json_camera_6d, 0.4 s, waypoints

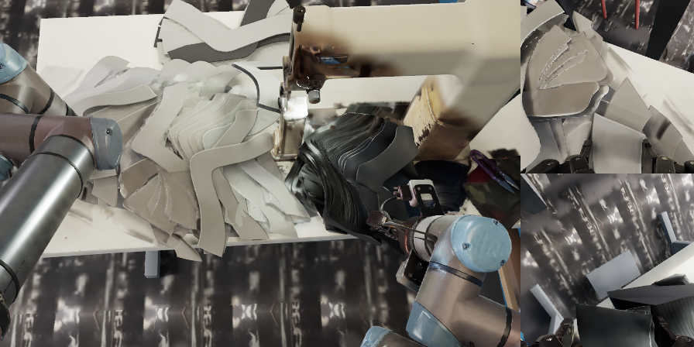R 259 119 982, -14 7 99, -87 -49 -8, 82. L -320 -19 991, 22 45 87, -87 49 -3, 53. Camera 1011, 0 -37 -93
{"right": {"position": [0.259, 0.119, 0.982], "rotation": [-0.474, 0.871, -0.130, -0.870, -0.486, -0.085], "gripper": 0.082}, "left": {"position": [-0.320, -0.019, 0.991], "rotation": [0.436, 0.749, -0.500, -0.872, 0.489, -0.028], "gripper": 0.053}}

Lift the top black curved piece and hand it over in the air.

{"right": {"position": [0.259, 0.118, 0.979], "rotation": [-0.474, 0.871, -0.129, -0.870, -0.486, -0.085], "gripper": 0.056}, "left": {"position": [-0.319, -0.018, 0.990], "rotation": [0.436, 0.749, -0.499, -0.872, 0.488, -0.029], "gripper": 0.066}}
